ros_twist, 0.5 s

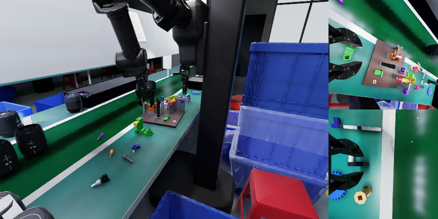R 203 -603 36, -4 1 -100, 2 -100 -1, 44. L 146 260 193, 24 -52 -82, -91 -42 0, 44. Camera -341 1039 533, 40 -83 -38, -90 -43 0

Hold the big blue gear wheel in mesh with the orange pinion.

right_twist: {linear: {x: 0.002, y: 0.000, z: 0.001}, angular: {x: -0.01, y: 0.02, z: 0.00}}
right_gripper: {position: 0.000}
left_twist: {linear: {x: 0.000, y: 0.000, z: 0.000}, angular: {x: 0.00, y: 0.00, z: 0.00}}
left_gripper: {position: 0.045}
